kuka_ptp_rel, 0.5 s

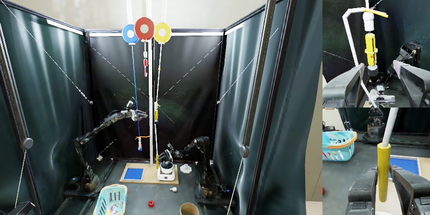R joints -54 11 38 -78 -76 43, 177 -70 210, -32 95 -6, 95 32 -4, 18. L joints 16 -12 -22 11 34 -9, 150 28 625, 37 -93 -1, -93 -37 -2, 48. Camera -999 -168 1026, 96 6 -28, 6 -100 1

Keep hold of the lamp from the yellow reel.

R: PTP_REL {A1 0.06, A2 -0.13, A3 -0.10, A4 -0.22, A5 0.20, A6 0.41}
R: GRIP(0.0)
L: GRIP(48.5)
